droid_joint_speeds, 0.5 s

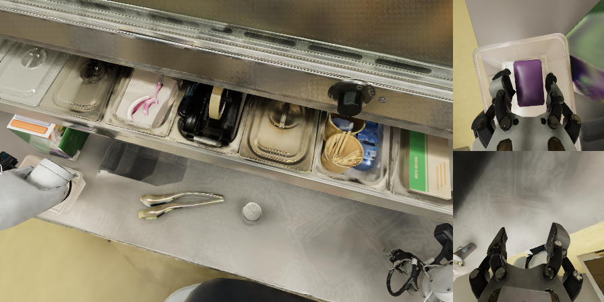R joints -86 48 74 -130 85 31 11, 338 -368 97, 32 -2 -95, -57 -80 -17, 84. L joints 111 24 -75 -105 -103 41 36, 312 643 27, 13 63 -76, 98 -21 -1, 65. Camera 182 27 864, 41 11 -91, 26 -97 0

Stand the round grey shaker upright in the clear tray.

[0.00, 0.00, 0.00, 0.00, 0.00, 0.00, 0.00, 0.30, -0.28, 0.15, 0.21, -0.09, -0.05, 0.03, -0.10, 0.45]
